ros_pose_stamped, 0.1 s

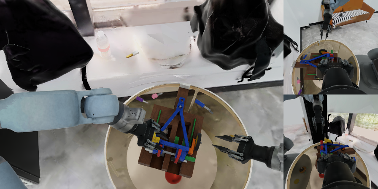R 461 -129 251, 5 88 -47, 100 -5 1, 32. L 373 34 286, 9 -65 -75, -99 -12 -1, 36. Camera 129 17 1232, 37 15 -92, 39 -92 0
right_pose: {position: {x: 0.4609, y: -0.1291, z: 0.2513}, orientation: {x: -0.620, y: -0.592, z: -0.378, w: 0.350}}
right_gripper: {position: 0.0324}
left_pose: {position: {x: 0.3731, y: 0.0344, z: 0.2864}, orientation: {x: 0.699, y: -0.622, z: 0.266, w: 0.231}}
left_gripper: {position: 0.0360}

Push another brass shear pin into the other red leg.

right_pose: {position: {x: 0.4786, y: -0.1608, z: 0.2380}, orientation: {x: -0.632, y: -0.579, z: -0.386, w: 0.341}}
right_gripper: {position: 0.0323}
left_pose: {position: {x: 0.3765, y: 0.0165, z: 0.2612}, orientation: {x: 0.694, y: -0.616, z: 0.279, w: 0.246}}
